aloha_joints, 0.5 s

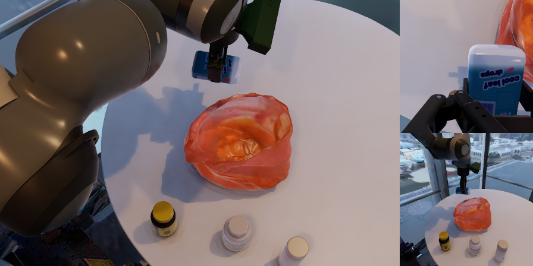R joints -43 25 50 -108 -23 124 -107, 620 25 187, 0 2 -100, -82 -57 -2, 60. Camera 160 -379 995, 34 34 -87, 71 -71 0
[-0.752, 0.435, 0.868, -1.894, -0.394, 2.166, -1.863, 0.67]

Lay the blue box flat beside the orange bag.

[-0.864, 0.373, 0.841, -1.851, -0.336, 2.095, -1.868, 0.22]
